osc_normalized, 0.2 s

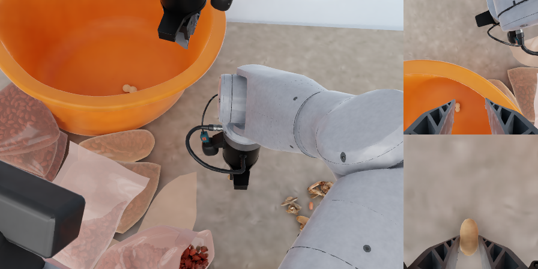R 440 -51 31, 0 0 -100, 93 37 0, 16. L 487 80 324, 14 2 -99, -99 -8 -14, 28. Camera 1 -166 856, 51 23 -83, 41 -91 0

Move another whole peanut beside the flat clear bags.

[-0.001, 0.002, -0.048, 0.000, 0.000, 0.000, 0.75, 0.000, 0.000, 0.000, 0.000, 0.000, 0.000, 0.30]
